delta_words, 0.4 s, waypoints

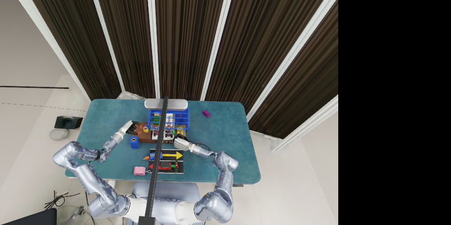R 82 1156 579, 2 71 70, -100 0 2, 40, tips -23 94 112, -39 127 134, -34 77 77, -48 82 64, -65 80 58. L -180 1021 558, 93 36 -4, 2 5 100, 21, tips -6 101 113, 12 116 145, 13 82 72, 32 78 72, 49 80 66. Camera 1273, 0 82 57, 100 0 0

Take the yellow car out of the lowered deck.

R right 1 up 2 near 30 tipnear 1 cw 1 tipleft 1 close 13 L tipaway 0 open 7t500500499i500499500
